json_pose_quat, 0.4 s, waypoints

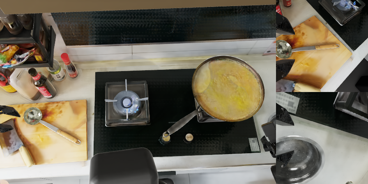R 257 -663 68, 50 -32 -80, 20 -86 47, 53. L 338 437 220, 6 -48 -87, -74 56 -36, 54. Camera 36 -35 1211, 38 -3 -93, -5 -100 1
{"right": {"position": [0.257, -0.663, 0.068], "rotation": [0.210, 0.936, 0.161, 0.231], "gripper": 0.053}, "left": {"position": [0.338, 0.437, 0.220], "rotation": [0.076, 0.401, -0.881, 0.240], "gripper": 0.054}}

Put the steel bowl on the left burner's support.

{"right": {"position": [0.279, -0.668, 0.038], "rotation": [0.209, 0.936, 0.162, 0.232], "gripper": 0.000}, "left": {"position": [0.339, 0.437, 0.219], "rotation": [0.077, 0.400, -0.881, 0.240]}}
